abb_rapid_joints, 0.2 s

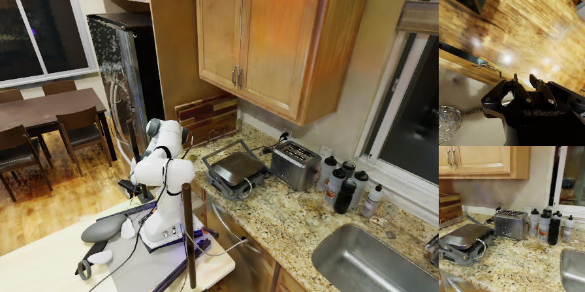R joints 54 74 25 -103 -53 168 91, -37 550 -189, -27 7 -96, -39 90 17, 36. Camera -319 -803 1060, 51 67 -55, 80 -60 0
MoveAbsJ [54.3,74.2,25.5,-103.2,-53.1,168.0,90.6], vmax, fine, tool0;
g_MoveTo 35.7;

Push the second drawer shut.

MoveAbsJ [56.8,78.3,24.0,-97.9,-54.0,169.1,90.1], vmax, fine, tool0;
g_MoveTo 36.5;
